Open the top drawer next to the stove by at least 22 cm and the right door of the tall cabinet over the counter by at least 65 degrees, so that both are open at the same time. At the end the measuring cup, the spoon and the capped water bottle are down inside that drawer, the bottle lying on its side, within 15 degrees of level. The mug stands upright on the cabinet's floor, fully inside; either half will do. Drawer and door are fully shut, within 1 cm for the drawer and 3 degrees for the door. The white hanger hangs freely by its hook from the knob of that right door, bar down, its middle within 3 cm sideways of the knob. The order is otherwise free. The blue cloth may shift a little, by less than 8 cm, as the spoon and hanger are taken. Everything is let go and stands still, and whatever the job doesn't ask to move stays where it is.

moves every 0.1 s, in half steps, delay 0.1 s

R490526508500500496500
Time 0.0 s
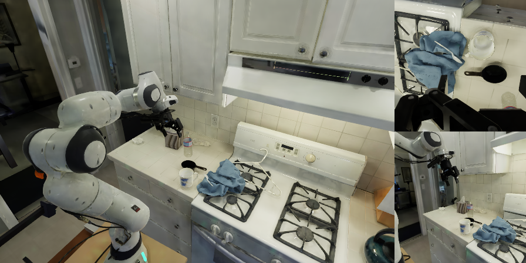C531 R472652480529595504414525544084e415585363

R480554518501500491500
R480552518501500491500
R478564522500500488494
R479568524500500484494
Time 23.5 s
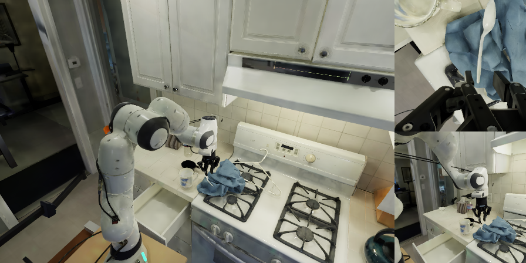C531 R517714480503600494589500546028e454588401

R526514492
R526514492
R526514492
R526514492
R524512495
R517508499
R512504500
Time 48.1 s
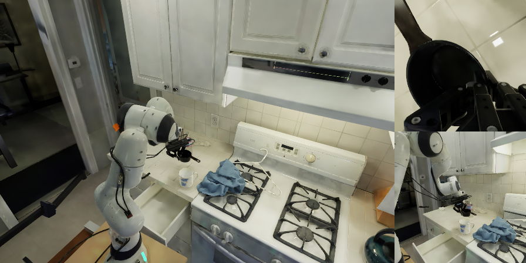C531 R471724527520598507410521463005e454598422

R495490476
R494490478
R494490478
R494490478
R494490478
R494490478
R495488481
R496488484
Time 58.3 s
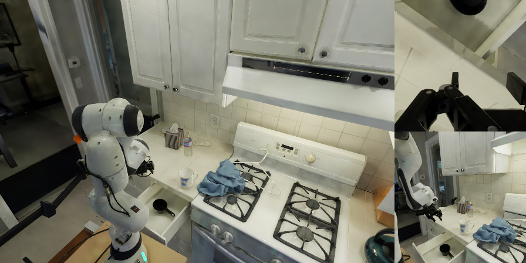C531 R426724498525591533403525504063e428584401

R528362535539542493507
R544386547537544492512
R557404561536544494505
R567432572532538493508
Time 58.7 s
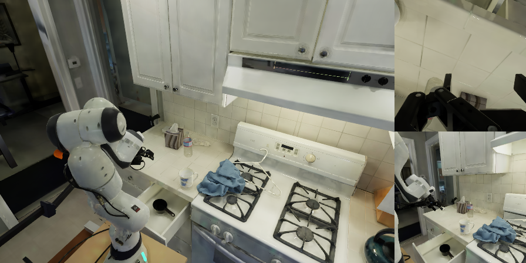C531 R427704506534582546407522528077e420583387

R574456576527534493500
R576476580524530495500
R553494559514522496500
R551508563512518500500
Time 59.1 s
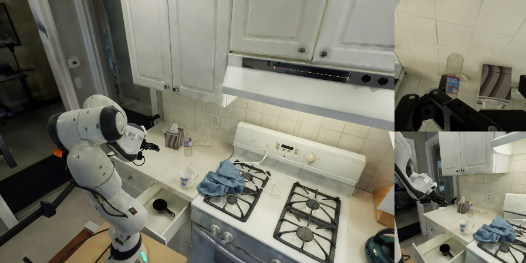C531 R436695517544573553413518546083e420583390

R555514568513516498500
R565518575513518498500
R553518564510514499500
R552524566509514501500
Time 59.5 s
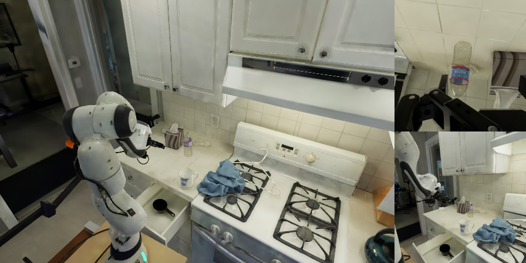C531 R444696525549568555418515554083e426584398

R554526569509514501500
R563528574512516500500
R552526561509512501500
R556528563509512501500
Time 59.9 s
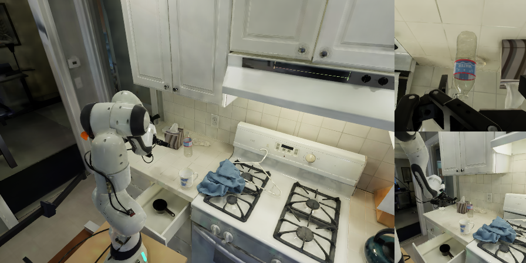C531 R451698534552564556421511561083e435587408

R561528566509514501500
R568528573512516500500
R555526560509512501500
R553530559509512501500
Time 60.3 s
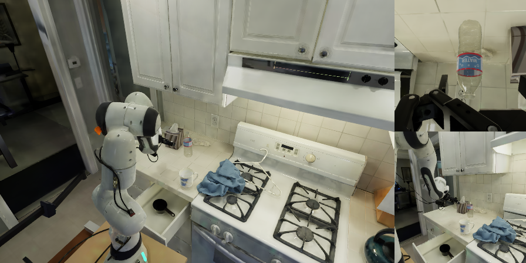C531 R459701543556561556425507566083e442591416

R551530556507512500500
R549526555508512498500
R543524549507510500500
R537522540505508499500
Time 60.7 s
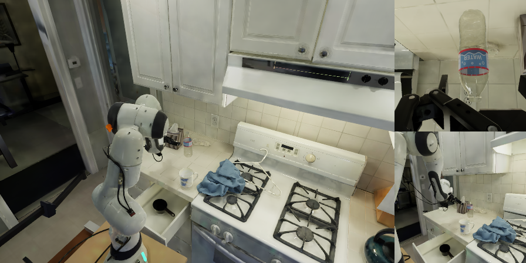C531 R466704551558558557429503570083e448596423

R532520533504508498500
R527518525504508498500
R523516520501506498500
R522514518501506498500
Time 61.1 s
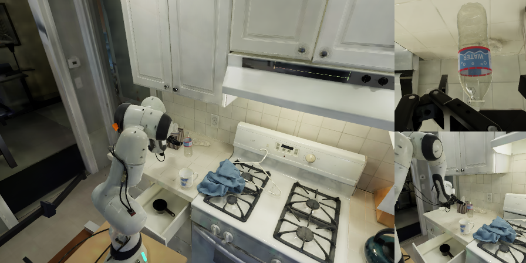C531 R470706555560556557431501572083e451600427

R524512514
R524512514501506498500
R522512513
R518510508
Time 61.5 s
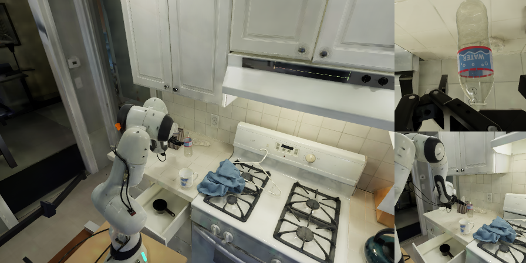C531 R472708558561556556432499574083e452602429

R513508505
R511506502
R510504499
R510504499
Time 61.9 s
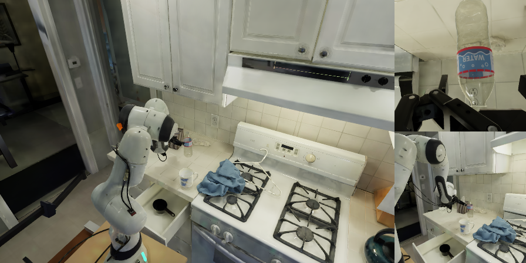C531 R472708559561556556433499574083e453603430

R510504499
R510504499
R511504497
R511504497
R508504498
R507502500
R505502499
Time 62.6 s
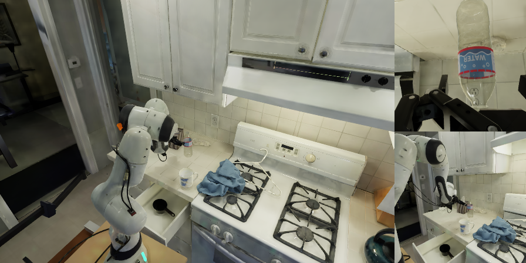C531 R473709559562556556433499574083e453603430

R505502499
R504502498
R504502498
R504502498
R504502498
R505502499
R503502499
hold
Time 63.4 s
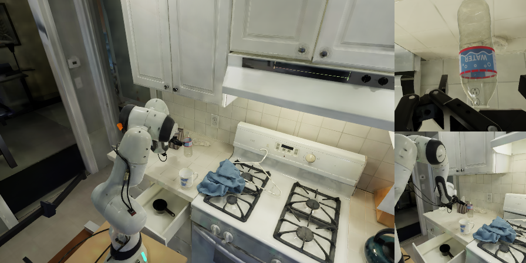C531 R473709559562555556434500575083e453603431

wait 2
R513510513
R527518525
R537528536
R542534543
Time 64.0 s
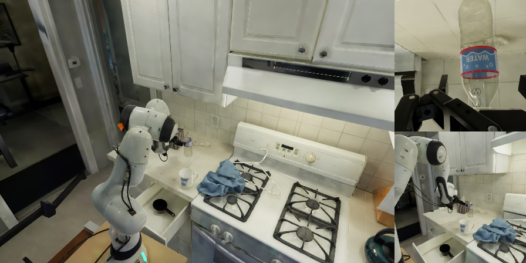C531 R476709560563555555434500575083e454604432

R541538548
R539538551
R536536549
R531532546
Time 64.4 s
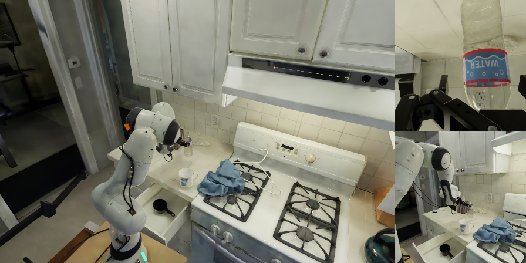C531 R482714565564555554435500576083e457610436

R519522535
R508514526
R500506516499494502500
R496500511499494502500
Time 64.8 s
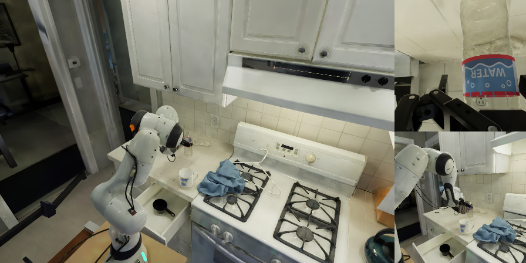C531 R486718569564555554435500576083e460615439

R495500509499494502460
R496500507499494502460
R497500505499494502460
R497502505499494502460
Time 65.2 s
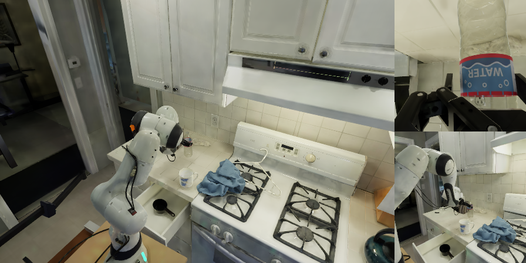C531 R486717570564554554435500576068e460615440

R498502503499494502460
R496502502499496502460
R496502502499496502460
R496502502499496502460
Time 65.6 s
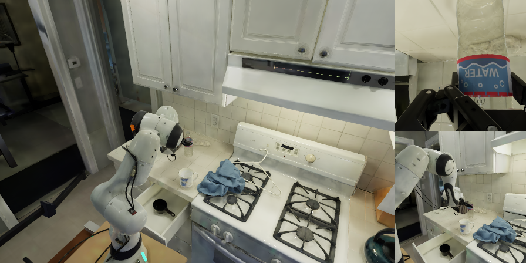C531 R486717570564554555435500576059e460615440

R496502502
R496502502
R496502502
R496502502
R497478501
R499454497
R506422482
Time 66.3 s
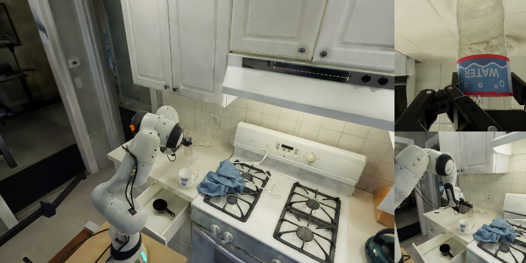C531 R485717571563554556434500575059e459615439

R513396466
R517396456
R516408445
R508442447495502501490
